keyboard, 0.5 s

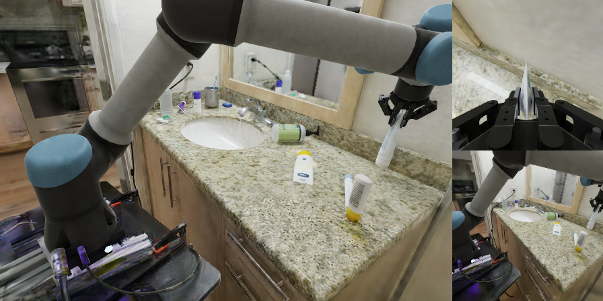R 491 229 663, 24 87 43, 87 0 -49, 14. Camera 407, 1 45 89, 100 -2 0

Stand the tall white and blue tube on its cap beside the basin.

> f25 x14
